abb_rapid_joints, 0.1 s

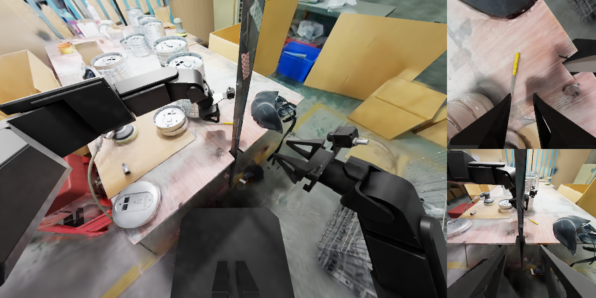R joints 18 24 -1 -144 -38 17 51, 373 -124 185, 71 63 -31, 66 -75 0, 54. L joints 66 -30 -78 84 60 -29 -63, 594 60 85, 17 -32 -93, -98 -13 -13, 38. Torso joints 140. Base. Camera 215 27 461, 51 1 -86, -1 -100 -1
T_ROB_R: MoveAbsJ [17.8,23.6,-1.1,-143.6,-38.0,17.1,51.2], vmax, fine, tool0;
T_ROB_R: g_MoveTo 54.0;
T_ROB_L: MoveAbsJ [66.2,-29.6,-77.7,84.4,59.9,-28.9,-63.5], vmax, fine, tool0;
T_ROB_L: g_MoveTo 37.7;
Set_torso [140.0];
Set_base [0.0,0.0,0.0];

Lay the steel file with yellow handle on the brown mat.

T_ROB_R: g_MoveTo 55.0;
T_ROB_L: MoveAbsJ [66.7,-27.8,-78.6,80.9,58.7,-31.7,-62.3], vmax, fine, tool0;
T_ROB_L: g_MoveTo 39.3;
